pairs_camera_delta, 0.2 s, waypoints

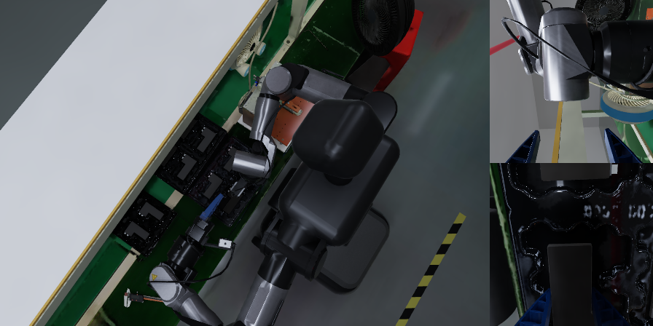R 28 44 1230, 0 17 99, -80 -59 10, 31. L -79 108 945, 55 -82 14, -1 16 99, 49. Camera 1341, 0 -17 -99

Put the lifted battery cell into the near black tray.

R: position x=+3 y=+5 z=+27 rotation rx=+0.0 ry=+0.3 rz=+0.0 grip=-11 | L: position x=+0 y=-1 z=+1 rotation rx=-0.4 ry=-0.1 rz=+0.3 grip=+1
